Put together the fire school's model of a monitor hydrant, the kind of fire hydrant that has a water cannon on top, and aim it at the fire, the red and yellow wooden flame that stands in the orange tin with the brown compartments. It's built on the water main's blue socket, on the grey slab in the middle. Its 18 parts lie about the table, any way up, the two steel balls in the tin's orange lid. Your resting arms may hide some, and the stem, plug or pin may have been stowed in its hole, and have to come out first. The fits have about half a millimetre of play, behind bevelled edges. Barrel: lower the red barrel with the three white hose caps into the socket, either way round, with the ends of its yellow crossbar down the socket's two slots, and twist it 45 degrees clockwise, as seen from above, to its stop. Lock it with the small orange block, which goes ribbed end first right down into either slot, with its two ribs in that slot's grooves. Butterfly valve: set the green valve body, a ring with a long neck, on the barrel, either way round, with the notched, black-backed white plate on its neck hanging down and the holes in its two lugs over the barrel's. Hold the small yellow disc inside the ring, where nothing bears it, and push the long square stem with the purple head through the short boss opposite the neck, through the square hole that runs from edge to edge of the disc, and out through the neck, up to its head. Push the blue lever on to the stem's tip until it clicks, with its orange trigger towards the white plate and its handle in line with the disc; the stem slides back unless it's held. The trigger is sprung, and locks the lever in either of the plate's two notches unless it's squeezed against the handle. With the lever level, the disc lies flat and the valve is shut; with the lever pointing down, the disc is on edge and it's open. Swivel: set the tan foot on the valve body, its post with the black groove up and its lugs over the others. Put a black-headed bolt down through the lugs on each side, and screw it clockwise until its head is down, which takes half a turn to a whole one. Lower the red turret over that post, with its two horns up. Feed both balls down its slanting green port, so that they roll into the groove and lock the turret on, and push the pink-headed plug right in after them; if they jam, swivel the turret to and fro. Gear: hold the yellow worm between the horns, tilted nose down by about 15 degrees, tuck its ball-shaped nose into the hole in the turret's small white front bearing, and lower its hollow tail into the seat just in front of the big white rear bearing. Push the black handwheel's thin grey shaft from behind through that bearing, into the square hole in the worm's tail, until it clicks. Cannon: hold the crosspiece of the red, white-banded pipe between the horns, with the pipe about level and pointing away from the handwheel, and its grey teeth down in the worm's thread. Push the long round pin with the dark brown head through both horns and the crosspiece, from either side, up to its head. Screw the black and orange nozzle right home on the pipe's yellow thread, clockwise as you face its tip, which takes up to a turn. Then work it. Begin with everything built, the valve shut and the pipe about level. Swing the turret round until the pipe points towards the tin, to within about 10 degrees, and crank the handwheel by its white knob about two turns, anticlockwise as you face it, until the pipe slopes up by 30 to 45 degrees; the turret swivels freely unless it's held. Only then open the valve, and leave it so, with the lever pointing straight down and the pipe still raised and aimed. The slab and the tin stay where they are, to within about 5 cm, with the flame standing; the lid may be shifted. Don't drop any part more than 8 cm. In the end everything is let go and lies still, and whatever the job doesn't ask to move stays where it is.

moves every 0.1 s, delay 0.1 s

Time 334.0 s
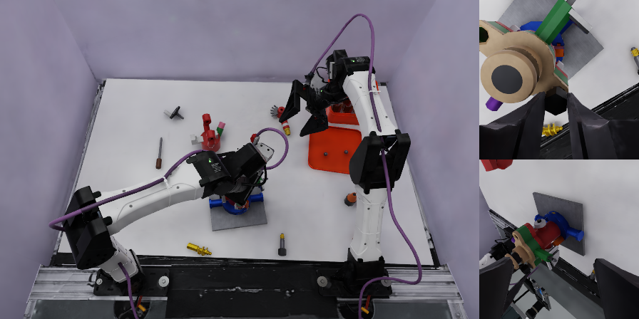C559 R540695395433574503574567495081 L505703344529587539580500441021

L503504497500534500500
L503504496500534500500
L503504496500534500500
L502504496500533500500
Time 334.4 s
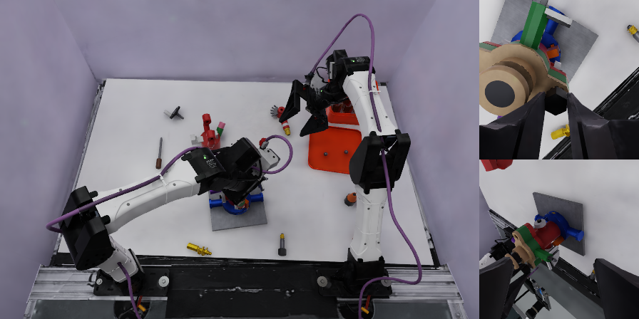C559 R540695395433574503574567495081 L505703344538587531563500423021

L502504497501533500500
L502503497501533500500
L502504497501533500500
L502504497500533500500
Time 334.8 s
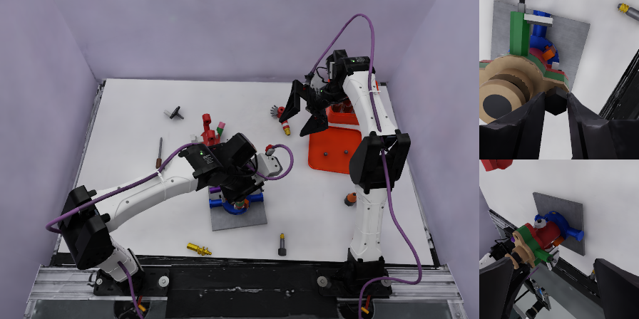C559 R540695395433574503574567495081 L505703343545587519539500408021

L502503497500533500500
L502503498499525501500
L502503498499517501500
L502503499499510500500
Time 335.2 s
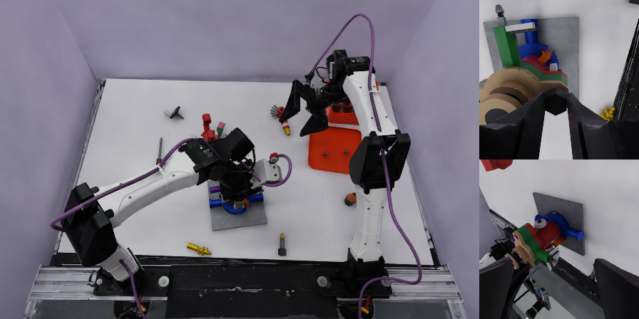C559 R540695395433574503574567495081 L505703342548587507513500401021

L501503500499506500500
L501503500499504500500
L501503500498503500500
L502503500
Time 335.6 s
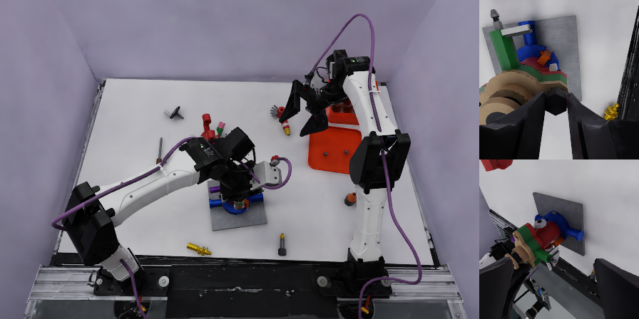C559 R540695395433574503574567495081 L505703342548587504506501400021

L501503500
L501503500
L501503500
L501502500
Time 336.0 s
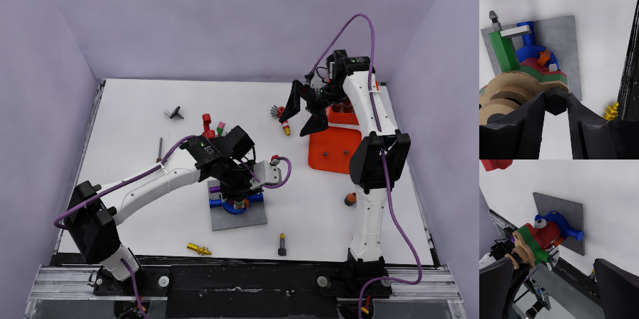C559 R540695395433574503574567495081 L505703342549587502505500400021

L501502500
L501502500
L501502500
L501502500
L501502500500500500514
L501502500500500500506
hold
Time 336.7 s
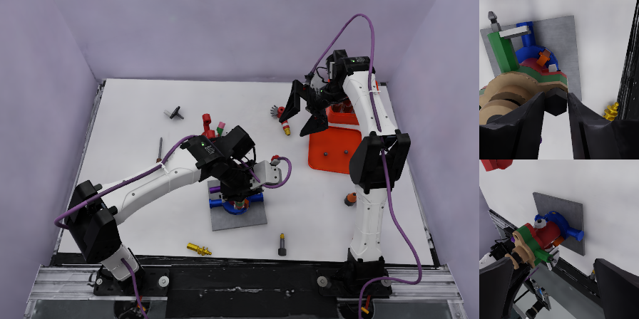C559 R540695395433574503574567495081 L505704342548588501504499400026

L501496502
L501496502
L501496502
L501496501
L497491499501500500500
L493485497
L489481497500499503500
L484476496500498505500
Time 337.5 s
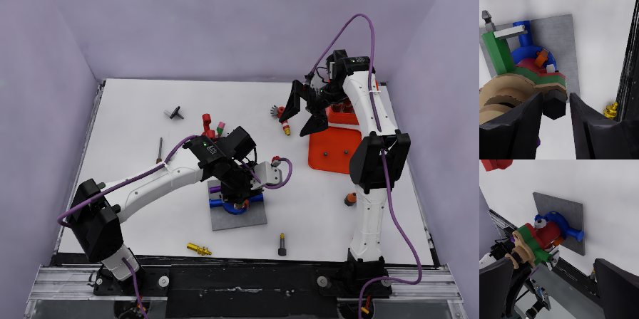C559 R540695395433574503574567495081 L505705341547588500504498400027

L487472497500497508500
L491473497500497511500
L495478496500498515500
L497489494498498519500
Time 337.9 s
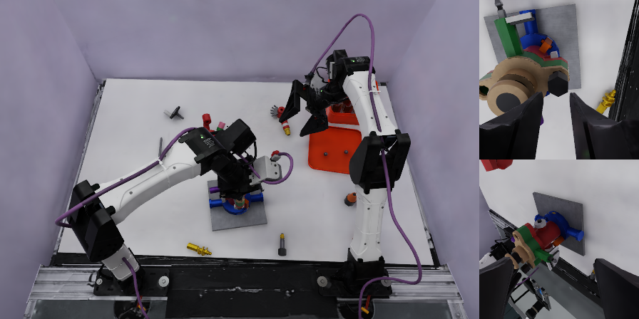C559 R540695395433574503574567495081 L503697343542591503506501400027

L497497490497499522500
L495498489498498522500
L494497491499498521500
L495496493501498521500
